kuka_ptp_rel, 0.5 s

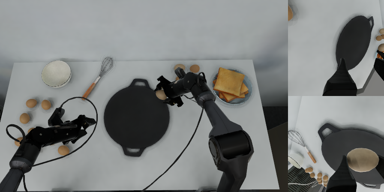R joints 12 115 -85 32 52 40, 417 -116 96, 13 47 -87, -68 -59 -42, 54. L joints -3 75 -39 -47 41 -10, 274 176 143, 36 -50 -79, 48 -63 61, 59. Camera 67 -48 985, 36 1 -93, -2 -100 -1

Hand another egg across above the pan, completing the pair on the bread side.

R: PTP_REL {A1 -5.48, A2 2.78, A3 -5.90, A4 -19.73, A5 -4.37, A6 -20.72}
R: GRIP(49.5)
L: PTP_REL {A1 3.65, A2 -1.64, A3 -0.92, A4 26.88, A5 8.10, A6 -32.66}
L: GRIP(59.0)
